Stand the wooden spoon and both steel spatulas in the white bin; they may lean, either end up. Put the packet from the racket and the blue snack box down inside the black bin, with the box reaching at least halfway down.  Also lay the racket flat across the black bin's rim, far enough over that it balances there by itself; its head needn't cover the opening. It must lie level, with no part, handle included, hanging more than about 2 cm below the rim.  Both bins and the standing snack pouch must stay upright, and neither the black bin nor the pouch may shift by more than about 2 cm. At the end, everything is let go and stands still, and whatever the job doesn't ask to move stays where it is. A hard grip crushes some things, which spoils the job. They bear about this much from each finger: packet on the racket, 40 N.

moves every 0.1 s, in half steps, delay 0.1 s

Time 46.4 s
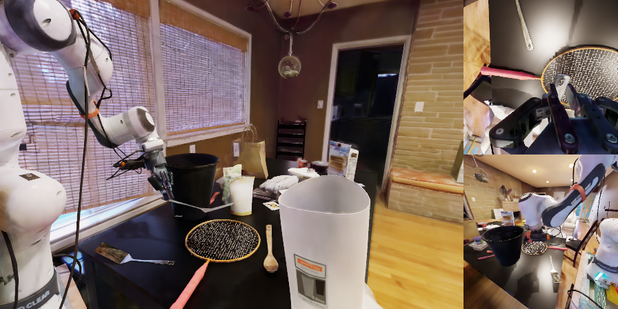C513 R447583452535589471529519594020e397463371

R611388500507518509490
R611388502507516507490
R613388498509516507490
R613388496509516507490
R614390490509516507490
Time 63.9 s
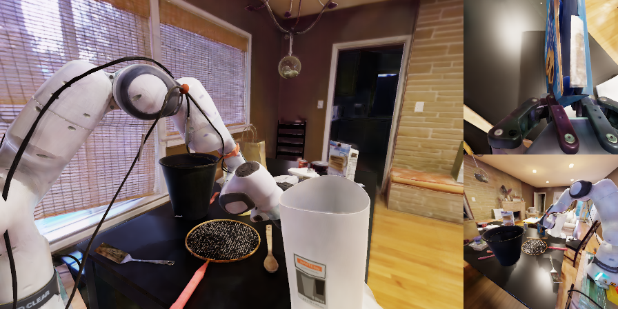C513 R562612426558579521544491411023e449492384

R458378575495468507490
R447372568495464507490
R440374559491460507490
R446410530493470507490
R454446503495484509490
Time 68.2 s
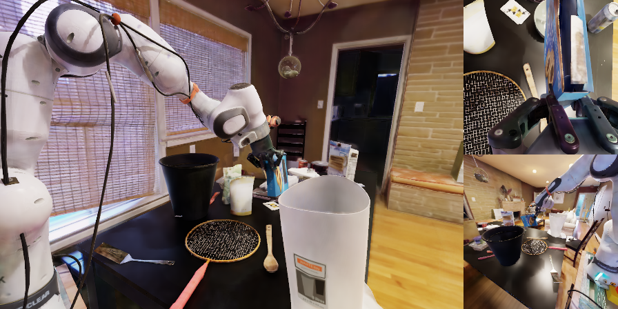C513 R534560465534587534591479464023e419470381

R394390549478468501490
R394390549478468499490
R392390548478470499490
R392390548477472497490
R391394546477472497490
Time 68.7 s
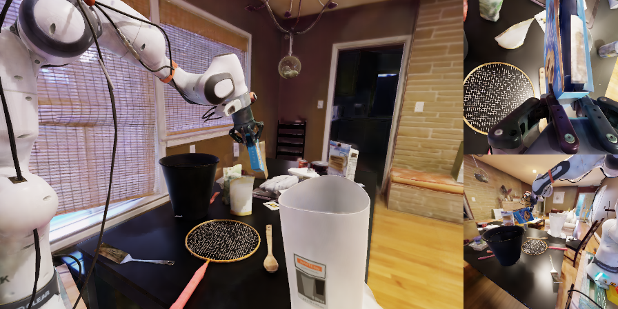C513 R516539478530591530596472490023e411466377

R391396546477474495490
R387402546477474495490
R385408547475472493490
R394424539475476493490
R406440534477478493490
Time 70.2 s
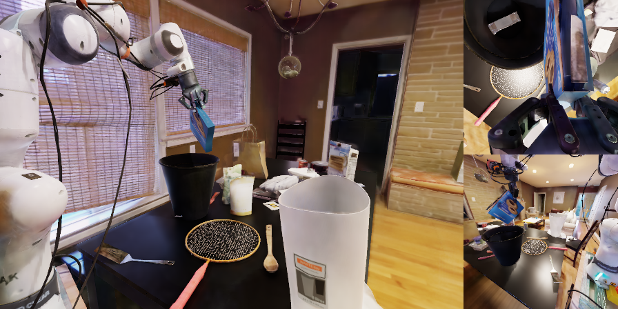C513 R466515503534594506582468548023e403468387

R467538523468484488490
R469550525466484487490
R471558522465482485490
R476552518468484486490
R476560518467484484490
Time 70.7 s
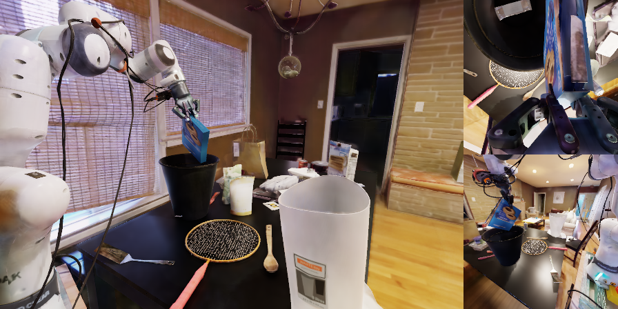C513 R459527508542591493572472563023e402473397

R478566517465484485490
R480564517465486485490
R482570517467486484490e479546564
R484574518467486484490e479548564
R488576516467484482490
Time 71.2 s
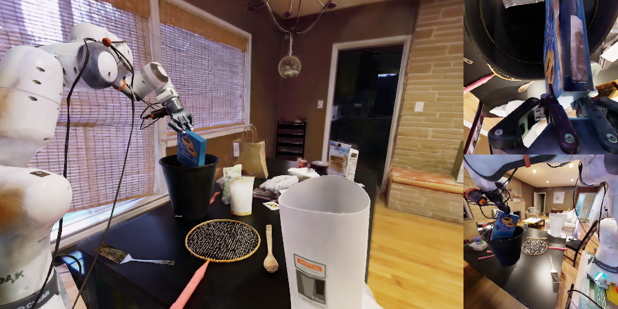C513 R454542513550584481563478574023e400480407

R493550509474488486490
R497550508474490488490
R499552508474490488490
R499562510472488486490
R499550508476490487490
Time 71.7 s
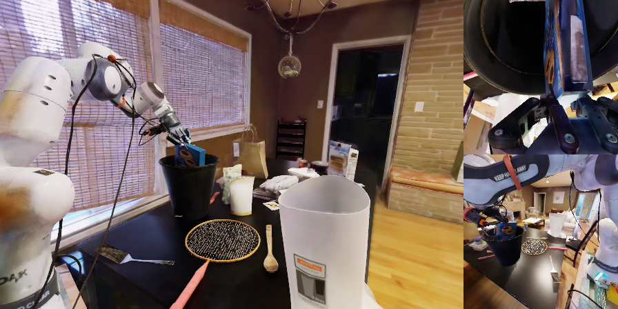C513 R451556516558578475556485582023e398488415

R499556510476490487490
R501552508478490489490
R503548508479492491490
R505542505480492491490
R505532505485494492490
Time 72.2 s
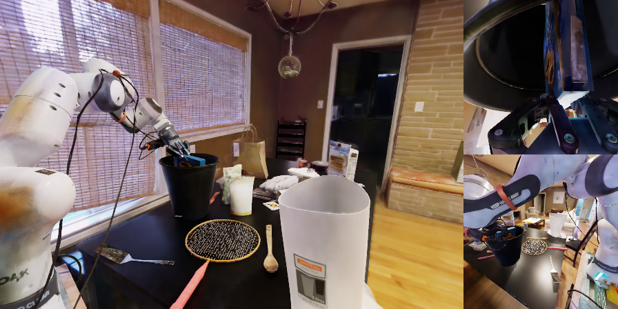C513 R450570519563572471550492586023e396495422

R505522503487496494490
R504510501489496495490
R506504501489498495490
R506502499489498495490
R504504499491498495490
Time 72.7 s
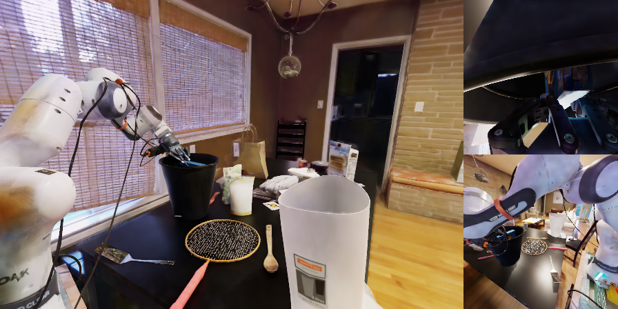C513 R450575520564570469548495588023e396500425

R504502497491498495490
R504502497491498495490
R504502497491498495490
R504500497492498497490
R503496495492498497530
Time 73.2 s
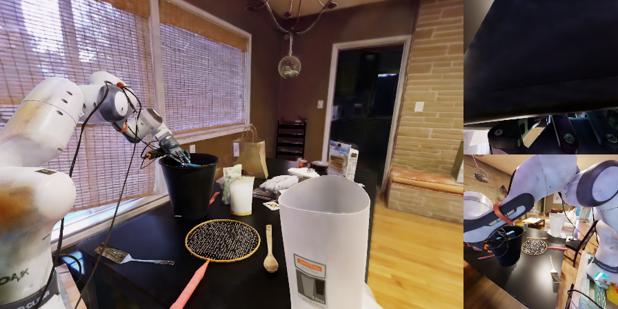C513 R450578520565569469547496588023e396502426

R503490495493498497530
R503488495493498497530
R503486495493500497522
R503488493493500497513
R503494493495500497505
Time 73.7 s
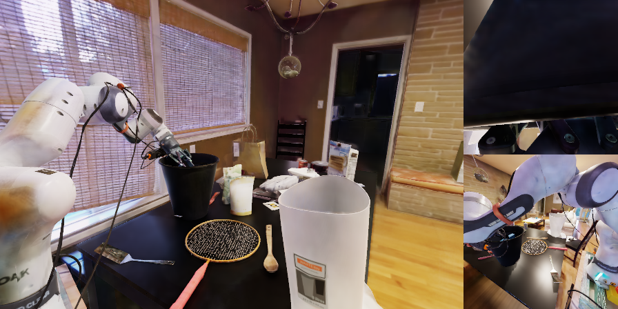C513 R451577520565569468547497588053e396502426

R501498496
R501502496
hold
hold
hold
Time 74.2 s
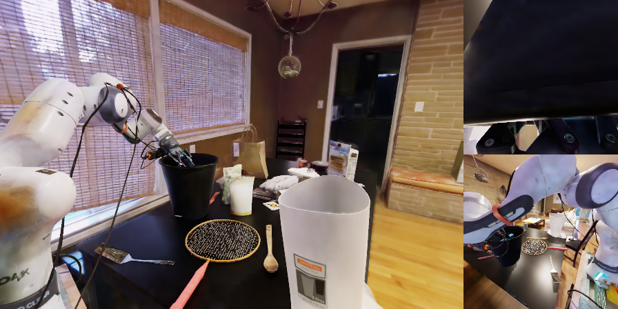C513 R451577520566567467546498589053e395503427

hold
hold
hold
hold
hold
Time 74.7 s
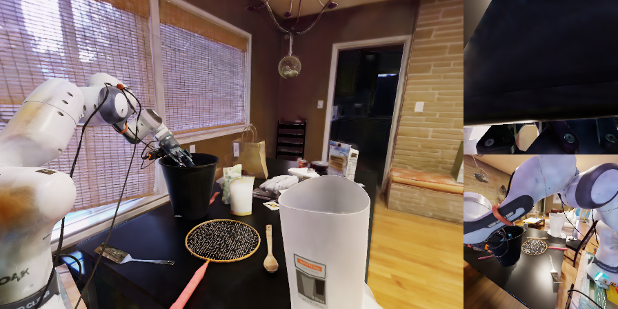C513 R451577520566567467547498588053e395502426

hold
R495482493501498504500
R490466485501498508500
R473434467502494516500
R456408448503494522500
R434396420504492528500
R419394398505490532500
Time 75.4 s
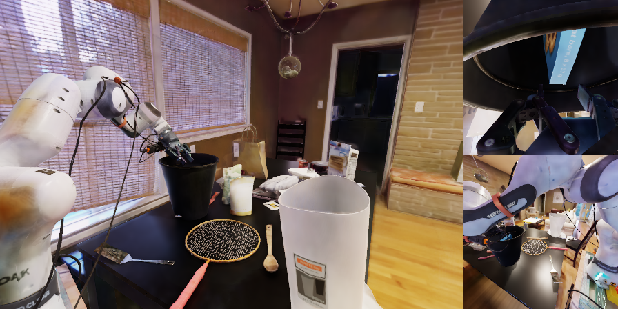C513 R448566518564571470544498590053e395495421

R417416389504490528500
R419442386501490524500
R424464390503490522500
R445490415503492518500
R448504417504492516500
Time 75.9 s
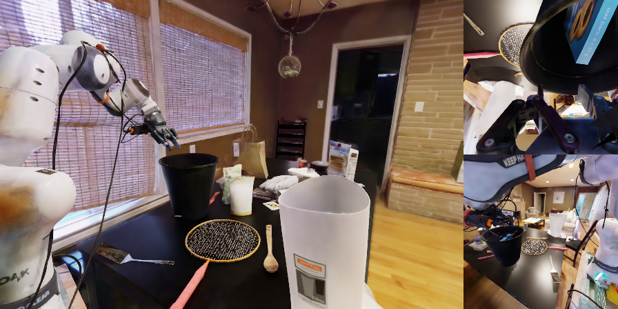C513 R435550504557578474539502592053e394478404

R443514415504492516500
R434516408504492516500
R447514423506494513500
R446522421506494511500
R444534417508496511500
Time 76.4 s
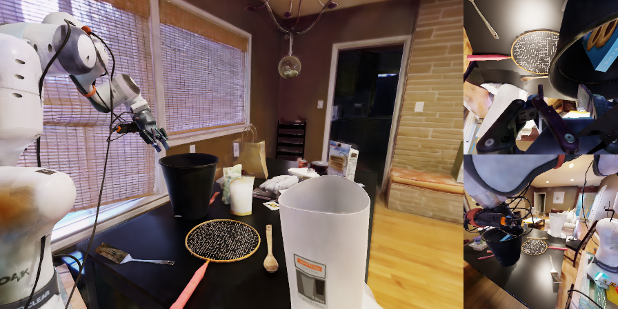C513 R428551493555580477533505594053e392470392

R439544410508496511500
R449538424507498509500
R451546426509498509500
R451556426509500509500
R448568421509500509500
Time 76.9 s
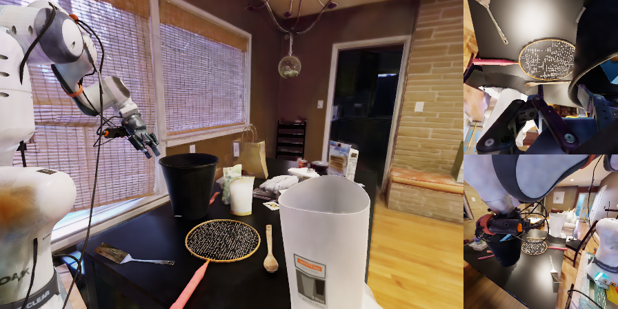C513 R420557483553582479529505596053e391466383

R458556431507500507500
R458560433507500507507
R460564433509500509507
R458574429509500509506
R465560440507502509500
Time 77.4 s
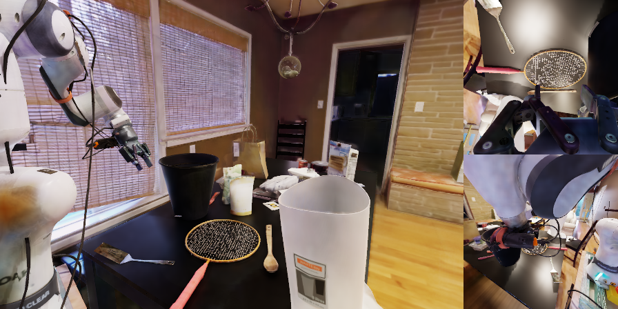C513 R415568474553583482525506597060e391464377

R463562439507502507507
R463566439507502507507
R460576433509502509505
R467560442509502507500
R467562440507502507506
